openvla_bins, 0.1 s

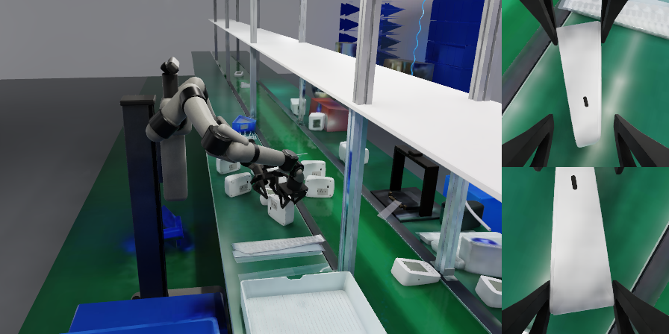R 144 144 1736, -19 79 58, 83 -18 53, 49. L 85 114 1813, 40 83 -39, -85 18 -49, 52. Camera 820, 0 -94 -34

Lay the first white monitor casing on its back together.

128 128 128 128 128 128 120 128 129 128 128 128 128 145
